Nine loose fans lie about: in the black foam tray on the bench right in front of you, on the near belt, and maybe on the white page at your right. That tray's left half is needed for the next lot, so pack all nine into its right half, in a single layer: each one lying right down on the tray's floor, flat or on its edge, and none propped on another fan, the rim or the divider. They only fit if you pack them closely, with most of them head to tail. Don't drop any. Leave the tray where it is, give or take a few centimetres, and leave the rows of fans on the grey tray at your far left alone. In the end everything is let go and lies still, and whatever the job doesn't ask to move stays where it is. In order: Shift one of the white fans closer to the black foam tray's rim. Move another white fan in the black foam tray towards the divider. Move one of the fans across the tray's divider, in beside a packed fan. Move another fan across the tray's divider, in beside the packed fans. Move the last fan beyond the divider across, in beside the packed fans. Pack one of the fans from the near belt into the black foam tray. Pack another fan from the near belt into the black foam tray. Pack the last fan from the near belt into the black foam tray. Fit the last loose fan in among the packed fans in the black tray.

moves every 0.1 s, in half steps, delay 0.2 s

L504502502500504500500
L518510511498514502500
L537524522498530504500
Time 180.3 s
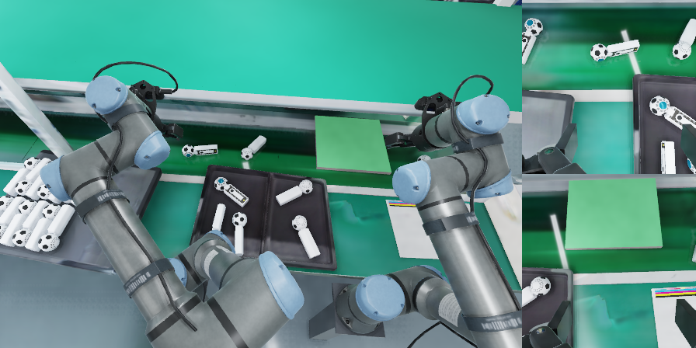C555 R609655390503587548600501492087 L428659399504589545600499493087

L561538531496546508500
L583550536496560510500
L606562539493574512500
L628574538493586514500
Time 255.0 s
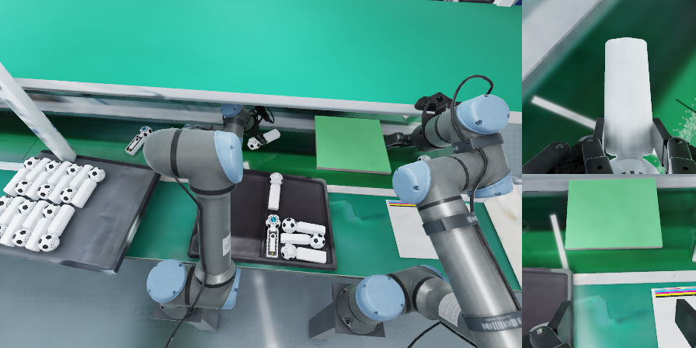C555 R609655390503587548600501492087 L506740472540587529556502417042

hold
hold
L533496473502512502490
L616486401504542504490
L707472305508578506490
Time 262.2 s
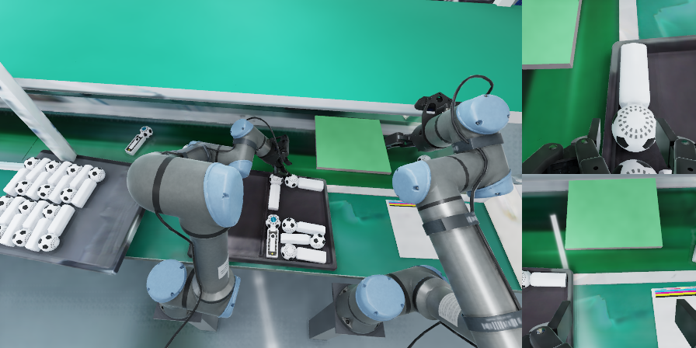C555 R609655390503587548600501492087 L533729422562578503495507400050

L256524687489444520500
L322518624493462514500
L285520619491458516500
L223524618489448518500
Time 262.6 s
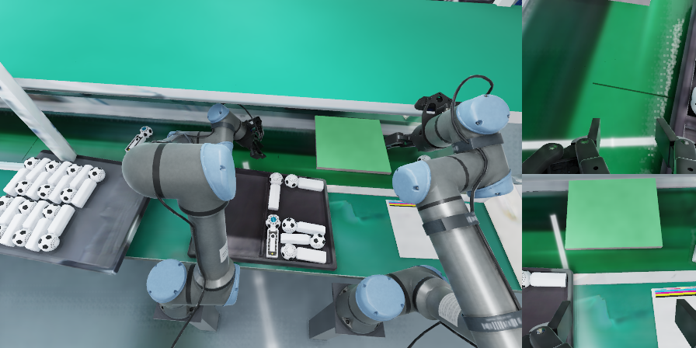C555 R609655390503587548600501492087 L496733453550585517525504403050

L249520607489452516500
L234522574487452513500
L185524552485446515500
L218518544487452513500
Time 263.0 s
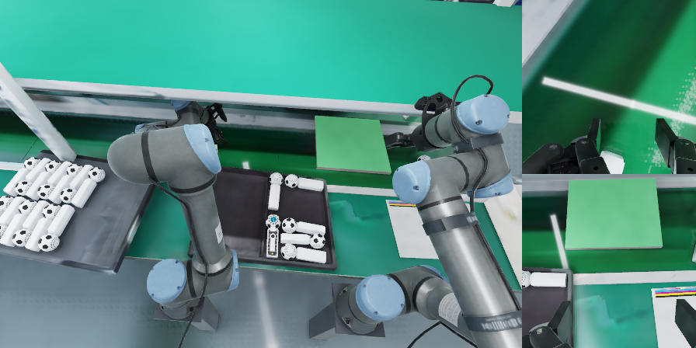C555 R609655390503587548600501492087 L457736469538590523548502412050

L229520508487454513500
L213518481485450511500
L243516483488456509500
L281514462488462507500
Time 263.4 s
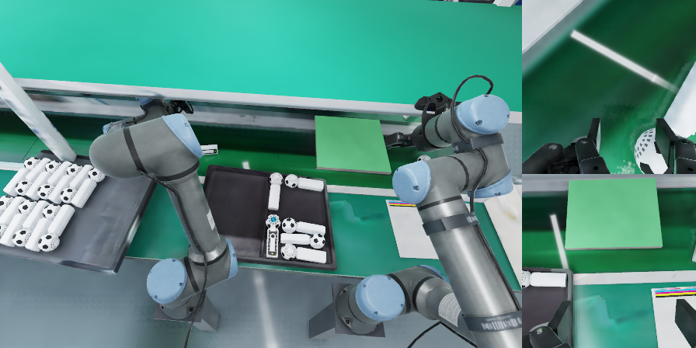C555 R609655390503587548600501492087 L408739475523594525571501430050

L296516449488466507500
L263514433488458509500
L356512450492474506500
L437506475496488502500
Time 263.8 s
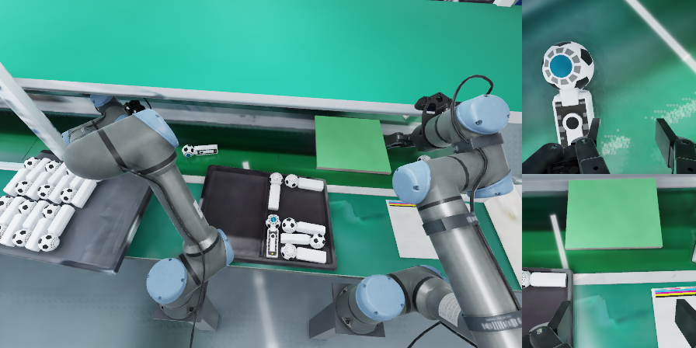C555 R609655390503587548600501492087 L362741468511597522587501451050

L484504493
hold
L500504498
L500504498
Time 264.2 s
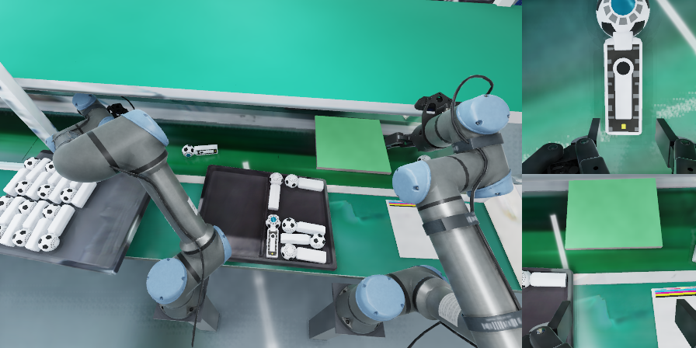C555 R609655390503587548600501492087 L350741463507598520591502459050

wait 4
L500512500500500498518
L500522500500500498518
L500520500502500498517
L500518500502498498505
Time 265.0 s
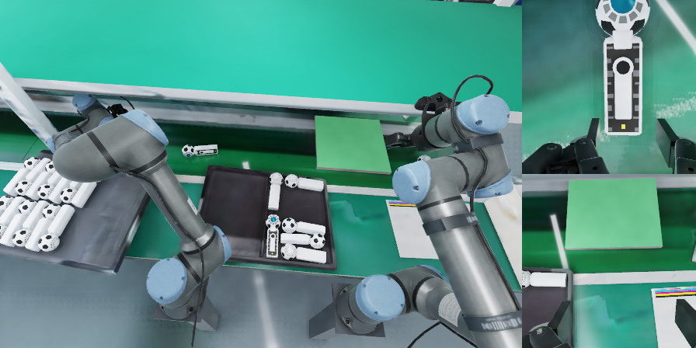C555 R609655390503587548600501492087 L350743463508598520591501459057

L498518500
L498518502
L500516500
L500516500
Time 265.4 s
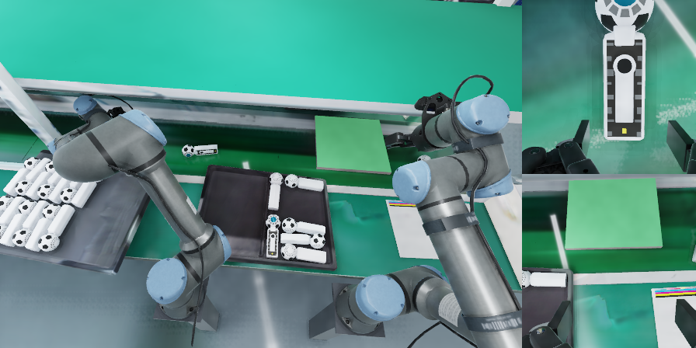C555 R609655390503587548600501492087 L349747463509597521591500459068

L500516500
L500516502
L500514500
L500512500
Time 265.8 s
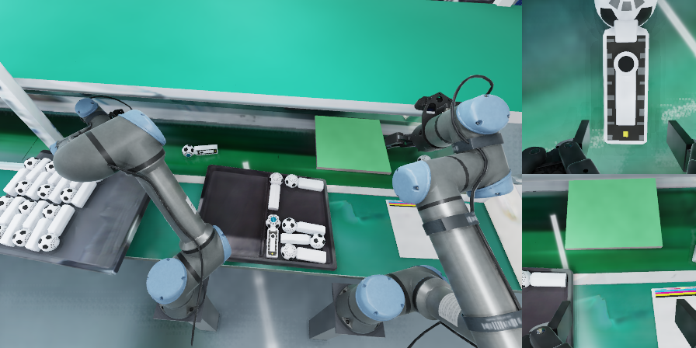C555 R609655390503587548600501492087 L349749463509597521591500459068

L500510500
L500510502
L500510500
L500508500
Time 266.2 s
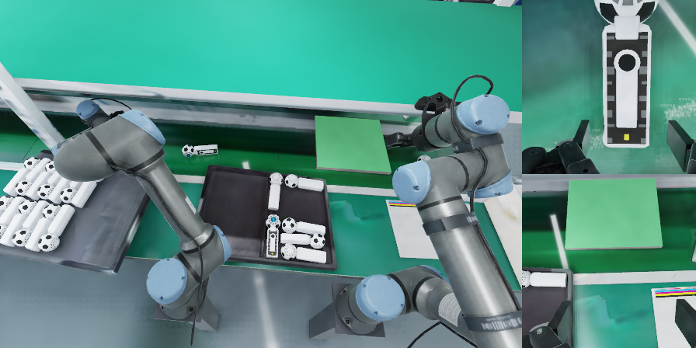C555 R609655390503587548600501492087 L349752463509597521591500459068

L502506500
L500506502
L500506500
L500506500
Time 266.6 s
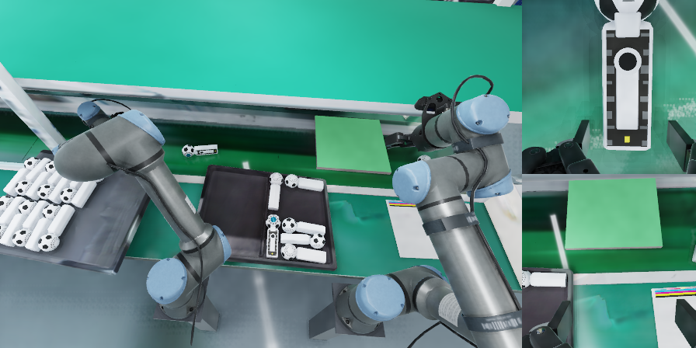C555 R609655390503587548600501492087 L349753463509597521591500459068

L500504502
L500506502
L500506502
hold
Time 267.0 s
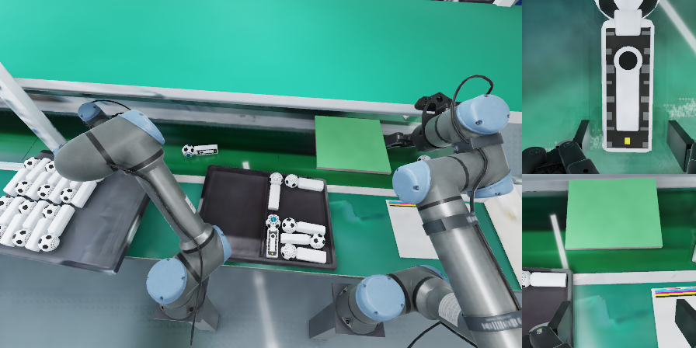C555 R609655390503587548600501492087 L349754463509597521591500460068

L500504500
L500504500
L502506500
L500506500
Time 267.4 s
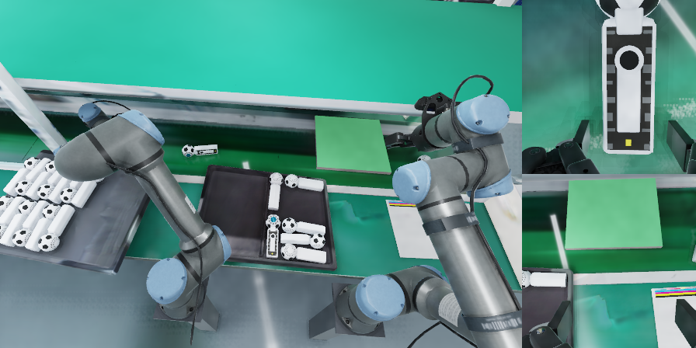C555 R609655390503587548600501492087 L349755463509597521591500460068

L500506500
hold
hold
hold
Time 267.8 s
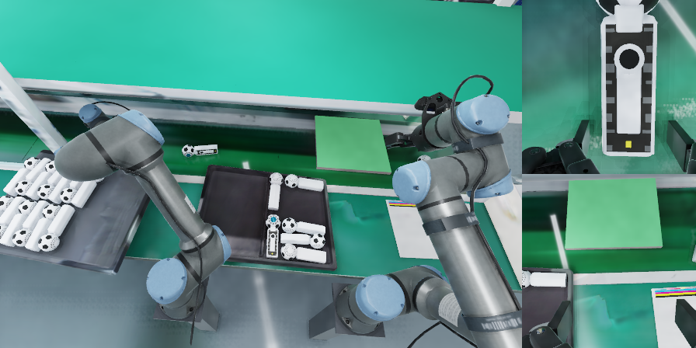C555 R609655390503587548600501492087 L349756463509597521591500460068

hold
L500498500500500500460
L500498500500500500460
L500498500500500500460
L500498502500500500460
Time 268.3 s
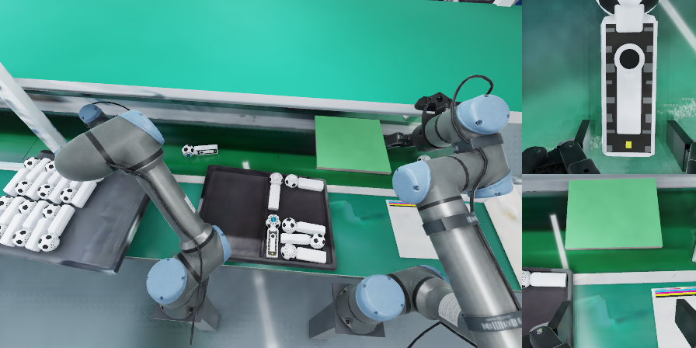C555 R609655390503587548600501492087 L349756463509597521591500460059

L500498502500500500460
L500498502500500500460
L500486500500500500460
L500472500
